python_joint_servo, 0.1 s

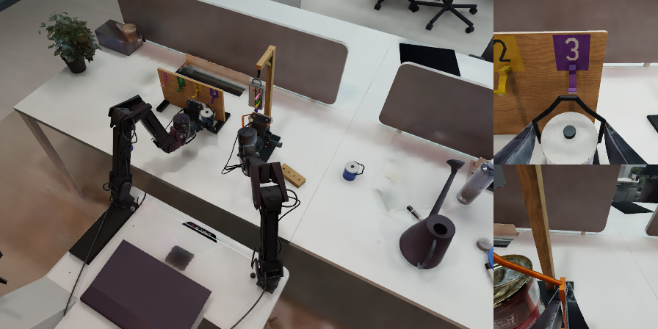R joints 41 103 59 29 36 6, 453 -55 178, 97 6 -25, 7 -100 4, 4. L joints -15 108 35 67 -18 0, 462 231 116, 99 4 -14, 4 -100 -1, 65. Camera -399 -448 1189, 53 30 -80, 49 -87 0
right.servo_j([0.722, 1.803, 1.031, 0.509, 0.632, 0.111])
right.gripper.move(0.004)
left.servo_j([-0.263, 1.877, 0.608, 1.168, -0.313, -0.007])
left.gripper.move(0.065)

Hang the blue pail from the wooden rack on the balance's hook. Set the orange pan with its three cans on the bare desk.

right.servo_j([0.723, 1.785, 1.036, 0.539, 0.641, 0.115])
right.gripper.move(0.000)
left.servo_j([-0.298, 1.790, 0.506, 1.220, -0.348, -0.008])
left.gripper.move(0.023)
